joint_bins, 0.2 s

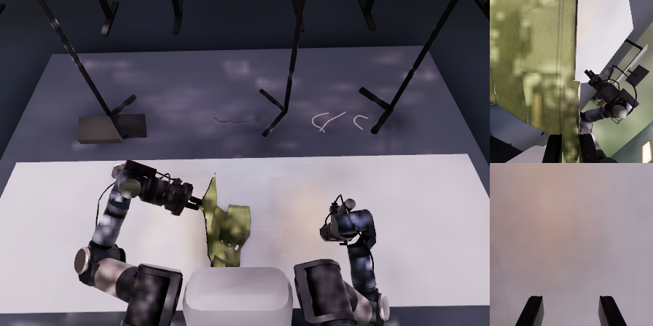R joints -10 -35 -21 -125 -41 110 -80, 255 -366 157, 12 1 -99, -2 -100 -1, 45. L joints -38 59 7 -113 112 90 17, 307 148 365, -6 -81 -59, 52 -53 67, 12. Camera -122 -25 1336, 53 1 -85, -1 -100 -1

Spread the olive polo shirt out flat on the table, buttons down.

128 128 128 128 128 128 128 255 172 126 154 123 126 135 166 0
